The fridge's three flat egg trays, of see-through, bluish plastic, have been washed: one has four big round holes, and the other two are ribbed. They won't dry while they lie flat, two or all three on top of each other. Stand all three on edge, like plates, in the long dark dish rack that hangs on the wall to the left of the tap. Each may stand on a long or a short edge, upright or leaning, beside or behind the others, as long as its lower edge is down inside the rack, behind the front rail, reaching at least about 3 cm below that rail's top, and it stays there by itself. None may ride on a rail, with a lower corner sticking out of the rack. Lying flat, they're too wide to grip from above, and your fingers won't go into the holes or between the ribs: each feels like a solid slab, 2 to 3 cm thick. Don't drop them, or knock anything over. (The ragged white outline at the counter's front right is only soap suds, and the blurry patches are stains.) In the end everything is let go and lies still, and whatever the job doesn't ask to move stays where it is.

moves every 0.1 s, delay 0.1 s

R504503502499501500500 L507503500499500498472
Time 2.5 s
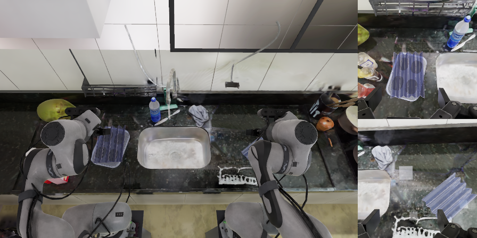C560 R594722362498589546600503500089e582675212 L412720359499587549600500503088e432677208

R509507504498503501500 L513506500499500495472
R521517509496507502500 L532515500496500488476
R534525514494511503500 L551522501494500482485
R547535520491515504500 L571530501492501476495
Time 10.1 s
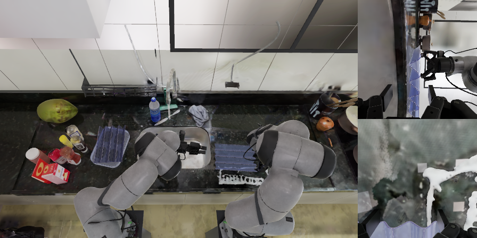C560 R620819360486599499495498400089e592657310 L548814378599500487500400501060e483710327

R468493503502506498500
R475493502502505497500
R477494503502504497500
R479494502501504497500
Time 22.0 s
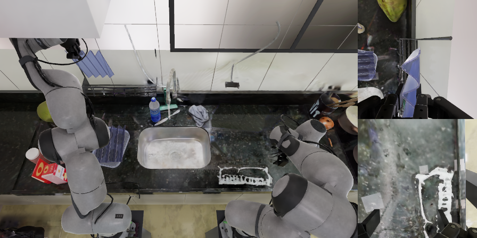C560 R633780356488599501488500401089e591648268 L381691446501597525497475597023e416670325

L502494502
L501495500
L500498499
hold
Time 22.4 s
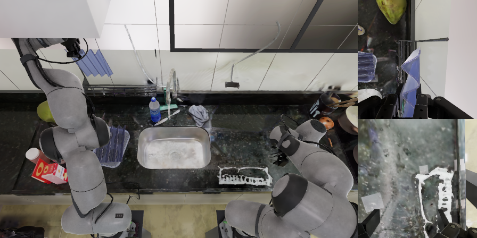C560 R633780356488599501488500401089e591648268 L381690447499597526497474597023e416672327

hold
hold
hold
L502501499
L501501499
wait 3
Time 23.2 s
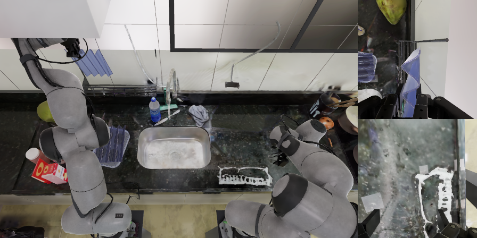C560 R633780356488599501488500401089e591648268 L381690447499597525497475597023e416672327

hold
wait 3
L501510503499500500490
L501521507496500500490
L501530509495500500490
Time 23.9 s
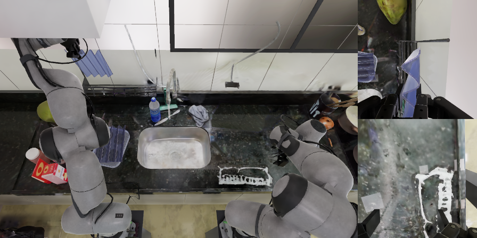C560 R633780356488599501488500401089e591648268 L381691447500597525497475597023e416672327

L501535512494500500490e494525522
L499534512495500501490
L498531511496500501490
L498527508497500501490
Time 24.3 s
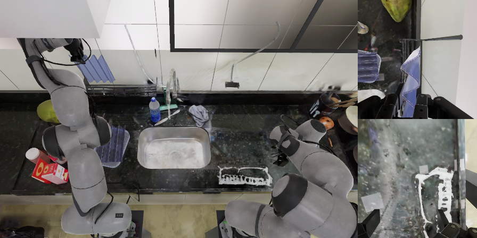C560 R633780356488599501488500401089e591648268 L382701448501598518497482598023e415675330

L499524506498500501490
L499517505
L499516505499500502490
L499515505
